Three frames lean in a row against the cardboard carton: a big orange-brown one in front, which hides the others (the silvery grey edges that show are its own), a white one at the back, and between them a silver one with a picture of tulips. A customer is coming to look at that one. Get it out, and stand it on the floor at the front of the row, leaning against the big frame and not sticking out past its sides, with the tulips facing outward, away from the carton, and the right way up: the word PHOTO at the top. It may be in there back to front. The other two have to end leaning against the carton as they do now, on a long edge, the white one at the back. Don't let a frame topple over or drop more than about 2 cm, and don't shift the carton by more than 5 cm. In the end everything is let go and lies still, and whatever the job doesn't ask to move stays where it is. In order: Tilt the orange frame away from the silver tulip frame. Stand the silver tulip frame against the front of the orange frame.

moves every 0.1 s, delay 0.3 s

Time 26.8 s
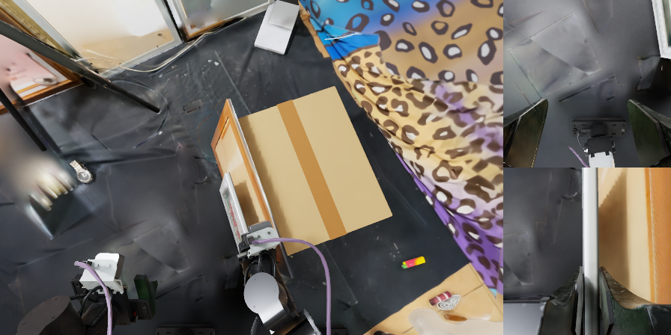C581 R499646233463558572593518533016 L437641207501588548600498501087

R497502496500498501524
R497502496499498501524
R498503496499498500521
R501516491494499497500
R502525490491499495500
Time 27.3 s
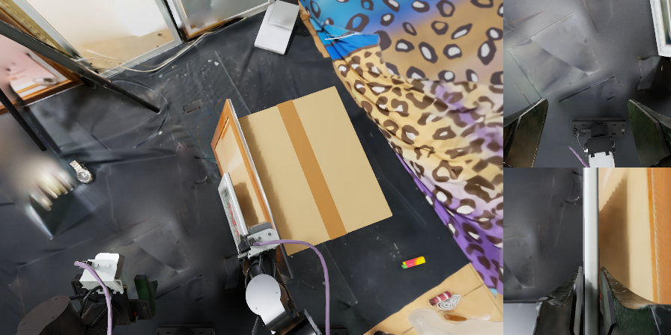C581 R497643234460552576591521535038 L437641207501588548600498501087

R503528490490499494500
R503528490490499494500
R504531491491502491500
R505534492493505489500
R509530495495510486507
R512524498497514484507
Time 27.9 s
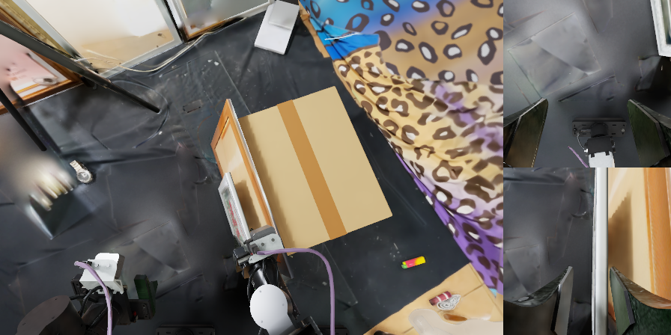C581 R497641234458549577591522536040 L437641207501588548600498501087

R514516500499517484509
R515511502499520485505
R514503501499519487506
R514497501500518489500
R516484496500515490500
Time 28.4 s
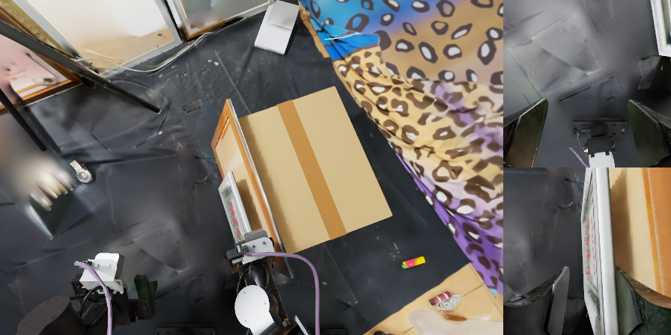C581 R498646232472554579596510527051 L437641207501588548600498501087

R517473493501512491500
R517470480502507491500
R518475468503504490500
R522485461503499490500
R526482462505497492500
